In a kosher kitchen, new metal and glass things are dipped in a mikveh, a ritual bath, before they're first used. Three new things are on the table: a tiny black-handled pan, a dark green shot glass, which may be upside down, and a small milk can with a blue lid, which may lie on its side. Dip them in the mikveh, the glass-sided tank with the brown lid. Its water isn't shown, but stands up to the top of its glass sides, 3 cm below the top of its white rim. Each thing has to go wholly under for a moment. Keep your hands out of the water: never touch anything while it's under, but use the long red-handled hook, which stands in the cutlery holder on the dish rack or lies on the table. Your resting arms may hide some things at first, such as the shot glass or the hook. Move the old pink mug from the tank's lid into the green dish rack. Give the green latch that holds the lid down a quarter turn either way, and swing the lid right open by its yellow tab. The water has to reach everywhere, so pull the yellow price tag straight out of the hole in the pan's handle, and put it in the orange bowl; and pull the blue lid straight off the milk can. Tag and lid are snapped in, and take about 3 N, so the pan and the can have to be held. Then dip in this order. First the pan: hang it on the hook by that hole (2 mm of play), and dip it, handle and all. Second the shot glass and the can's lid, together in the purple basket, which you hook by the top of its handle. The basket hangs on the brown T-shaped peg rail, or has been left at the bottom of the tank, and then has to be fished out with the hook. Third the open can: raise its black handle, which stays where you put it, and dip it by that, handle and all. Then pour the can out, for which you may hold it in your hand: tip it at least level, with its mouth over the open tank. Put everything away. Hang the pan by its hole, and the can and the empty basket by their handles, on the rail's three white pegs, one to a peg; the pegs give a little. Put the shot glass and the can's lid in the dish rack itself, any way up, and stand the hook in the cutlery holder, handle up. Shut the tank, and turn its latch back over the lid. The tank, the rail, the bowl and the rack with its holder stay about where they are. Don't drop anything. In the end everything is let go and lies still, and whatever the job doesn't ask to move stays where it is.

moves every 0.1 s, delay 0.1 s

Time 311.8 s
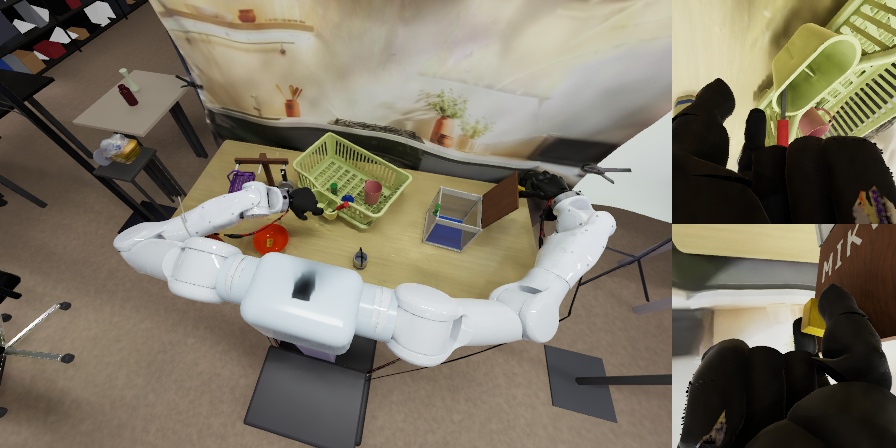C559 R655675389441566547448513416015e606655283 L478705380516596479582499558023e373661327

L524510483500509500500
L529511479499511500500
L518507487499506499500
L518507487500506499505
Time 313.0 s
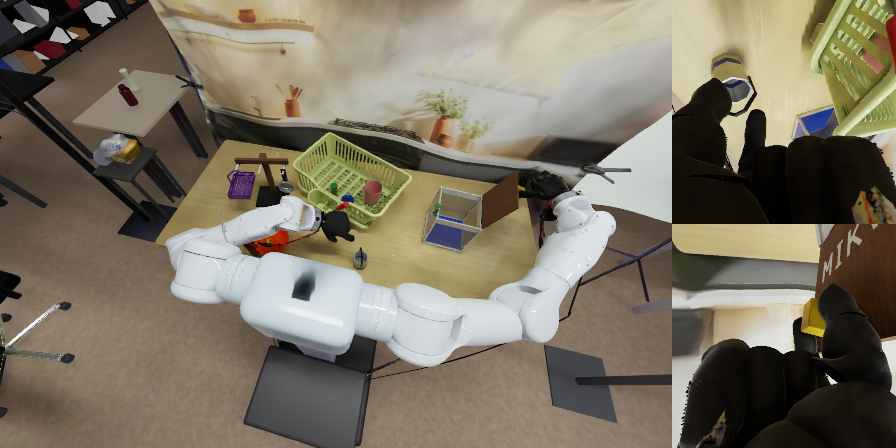C559 R655675389441566547448513416015e606655283 L507715361509596475597497525026e393681335

L524510484500509500500e524515503
L527511480499510500500
L518508486499506500500
L515506489500505500500
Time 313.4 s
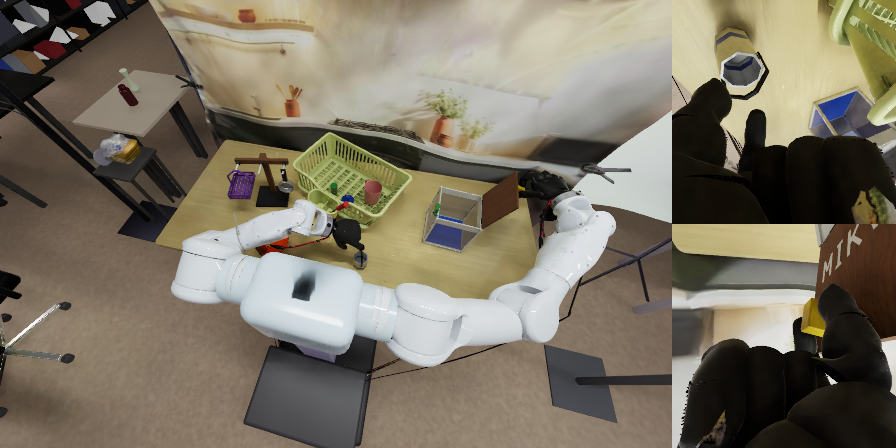C559 R655675389441566547448513416015e606655283 L516718355506596474599497514026e401685336

L514507490500506501500
L514506489500506500500
L511505492500504500500
L508505493500503500500
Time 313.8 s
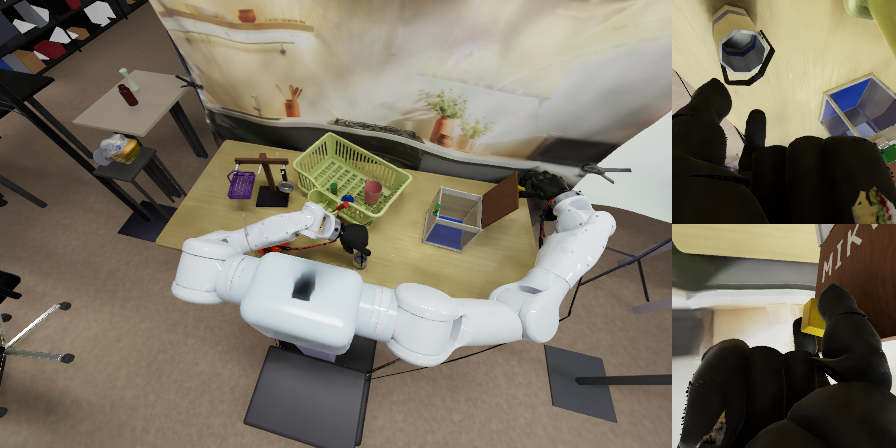C559 R655675389441566547448513416015e606655283 L521720351505596474600497507026e406687337

L507504495500503500500
L506504495
L506503496500502501500
L505503495500502501500
